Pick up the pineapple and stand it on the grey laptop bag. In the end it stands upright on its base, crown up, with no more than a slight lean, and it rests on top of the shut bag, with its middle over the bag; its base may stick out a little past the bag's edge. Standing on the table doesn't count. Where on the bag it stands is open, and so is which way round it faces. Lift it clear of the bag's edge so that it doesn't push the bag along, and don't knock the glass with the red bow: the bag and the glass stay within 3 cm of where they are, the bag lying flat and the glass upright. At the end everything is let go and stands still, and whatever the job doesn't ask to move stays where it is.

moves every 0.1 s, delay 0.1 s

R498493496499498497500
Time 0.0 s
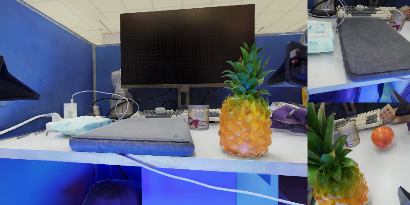C501 R562497324489521597597525506088 L444501324542524587591488460088

R496485492498495494500
R494473487497492490500
R491469483495489486500
R491468481494488485500
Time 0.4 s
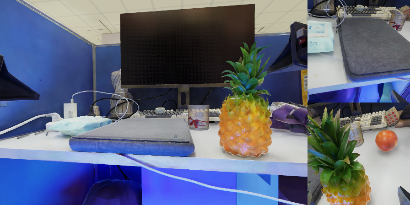C501 R560490320484524596598518511088 L444501324542524587591488460088

R491471480494487484500
R492480484495490488500
R494487488496492490500
R498495494497496494500
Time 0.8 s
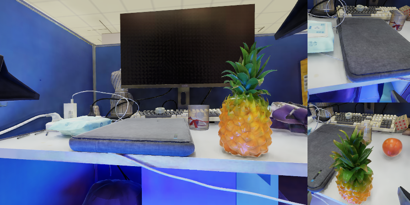C501 R558479314476533591597504524088 L444501324542524587591488460088

R500498498499499497500
hold
hold
hold
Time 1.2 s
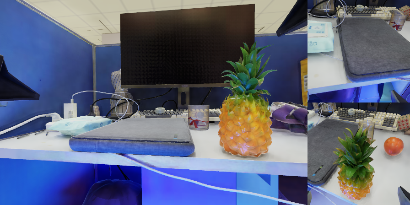C501 R557478313475535590597501526088 L444501324542524587591488460088

hold
R497498510
R494497519
R490494530
R488491535
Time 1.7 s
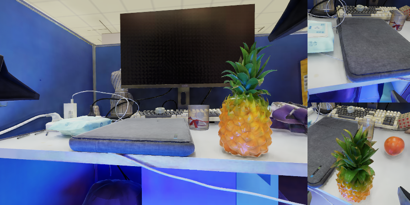C501 R556479318476538590597500526088 L444501324542524587591488460088

R490491530
R490489531503500501500
R488489534503500501500
R489490531503500501500
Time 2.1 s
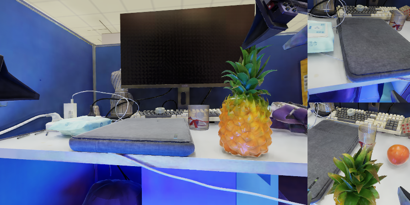C501 R552478330476538589597500526088 L444501324542524587591488460088

R490498529503500502500
R490507530503500502500
R492517522
R495522511
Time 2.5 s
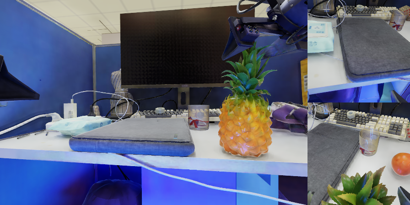C501 R548481341476538589597500526088 L444501324542524587591488460088

R498520504
R499516502
R499507501502500501460
R499500501502500501460
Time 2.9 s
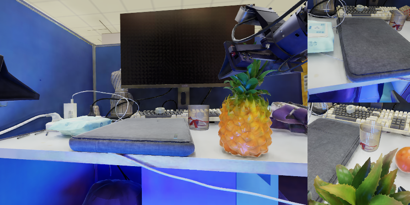C501 R548490342476538589597500526081 L444501324542524587591488460088

R499497501502500501460
R499498500501500501460
R499499500501500500460
R500499500501500500473
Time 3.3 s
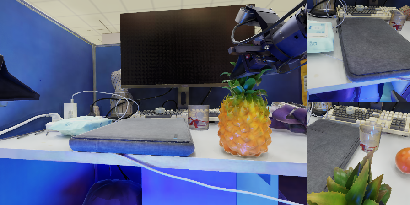C501 R548489343476537590597501526024 L444501324542524587591488460088

R500499500500500500481
R500500500500500500481
R500500500500500500482
R500489500
R500478500
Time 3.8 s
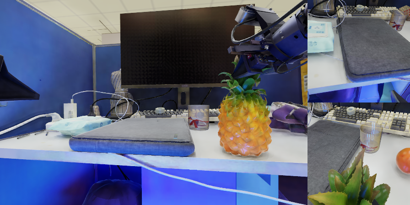C501 R548489343476537590597501526019 L444501324542524587591488460088

R500464501
R500457500
R500464499
R500474499
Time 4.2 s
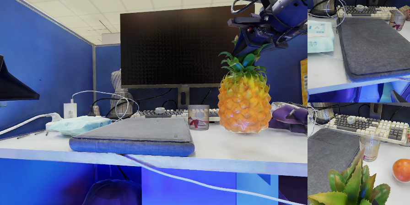C501 R548476343476536590597501526019 L444501324542524587591488460088

R500489499
R499495500
hold
R499497501
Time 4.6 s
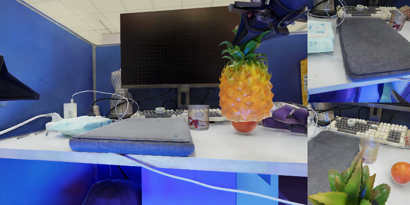C501 R548472343476537590597501526019 L444501324542524587591488460088

R500496501
R500496501
R499497500
hold
hold
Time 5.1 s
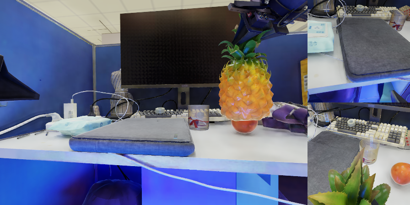C501 R548472343476537590597501526019 L444501324542524587591488460088

R490499504500497500490
R480499507500495500490
R469500511501493500490
R465499513502493500490
R469498512502494501490
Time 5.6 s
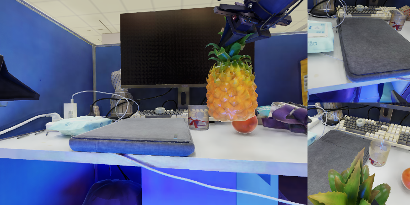C501 R539473346470538587595501533019 L444501324542524587591488460088

R469497512502493501490
R466497513502493501490
R465497513501492501490
R465497513501492501490
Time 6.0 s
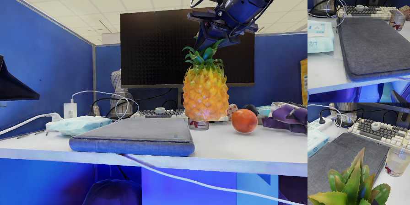C501 R527473351462537584591501541019 L444501324542524587591488460088

R464497513501492501490
R464499511501492500490
R464500511502491500490
R465501511502492500490
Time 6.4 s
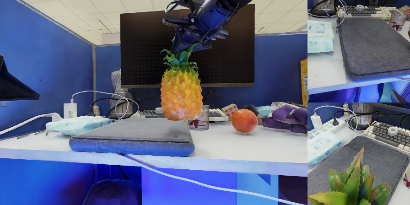C501 R514473356454538580587501549019 L444501324542524587591488460088

R468501510501492501490
R479499506501495501490
R487504503501497501490
R491509502501497500490
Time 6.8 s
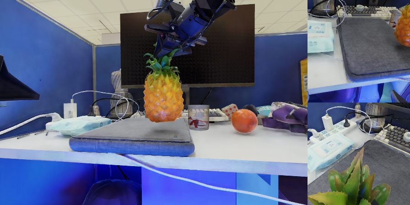C501 R504475359448537577583501556018 L444501324542524587591488460088

R492512502
R493512501
R494509500
R497508500
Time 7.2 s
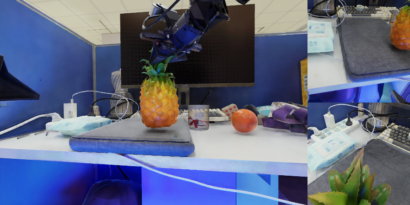C501 R502479361447537576582500557018 L444501324542524587591488460088

R499508499
R500509499
R500508499
R499506500
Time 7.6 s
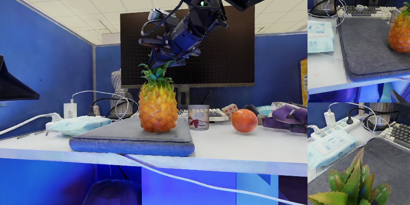C501 R501481360446537576582501558018 L444501324542524587591488460088

R500504499
R500504499
R500505498
R501505498
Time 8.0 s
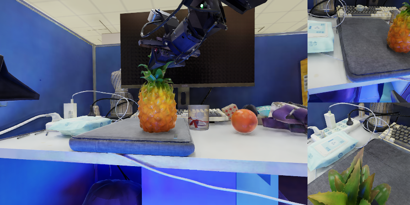C501 R501481361446536576582501558018 L444501324542524587591488460088

R501504498
R501504499
R500504499
R500504499
R501504499
R501504499
R500503499
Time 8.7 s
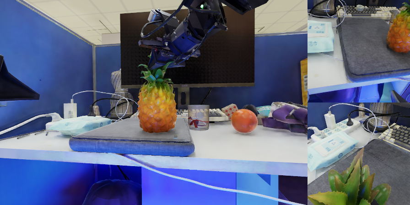C501 R501481361446535576582500558018 L444501324542524587591488460088

R500503499
R501503499
R501503499
R500503499
R500503499
R501503499
R501502499
R500502499
R500502500
R500502500
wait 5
R500501500500499500540
R500501500500499500540
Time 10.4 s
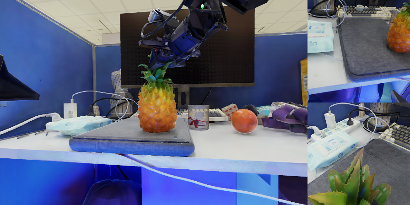C501 R501482360446536576582500558022 L444501324542524587591488460088

R499499500501499501540
R497484504505500504540
R498483504505500505528
R499487503503500503514
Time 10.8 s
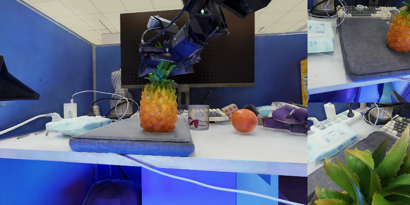C501 R501485360446539574581500559079 L444501324542524587591488460088

R499491502502500502500
R500495501
R500498501
hold
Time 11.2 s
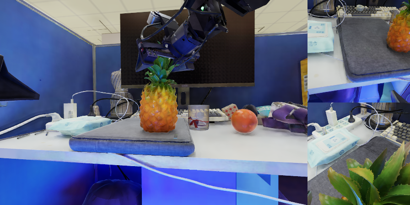C501 R501483360445537575581500559087 L444501324542524587591488460088

R506493494
R511487487
R518481476
R523480469
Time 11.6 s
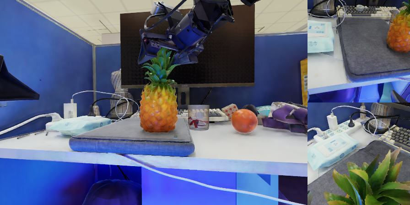C501 R503478357445534576581500559087 L444501324542524587591488460088

R525480467
R524481468
R518490475497500498500
R513496481497500498500
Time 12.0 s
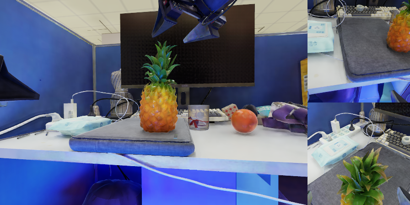C501 R512466346445533577581500559087 L444501324542524587591488460088

R507504490497500498500
R503507496497500498500
R500508499498500498500
R500507499
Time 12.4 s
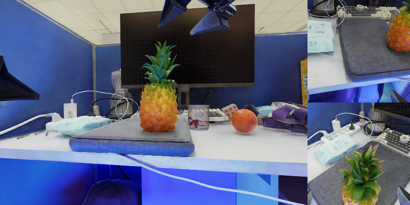C501 R514464342445534576581500559087 L444501324542524587591488460088

R500507499
R500507500
R500505500
R500503500
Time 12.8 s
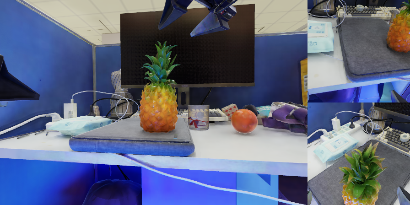C501 R514465342445535576581500559087 L444501324542524587591488460088

hold
hold
hold
hold
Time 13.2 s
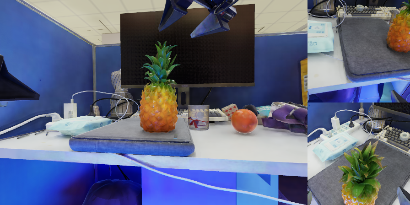C501 R514466342446535576581500558087 L444501324542524587591488460088

hold
hold
hold
hold
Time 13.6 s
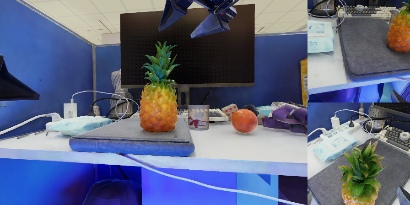C501 R514466342446536576581500558087 L444501324542524587591488460088

hold
hold
hold
hold
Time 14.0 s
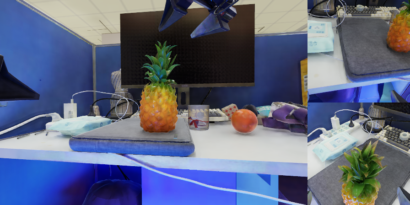C501 R514466342446536576581500558087 L444501324542524587591488460088

done
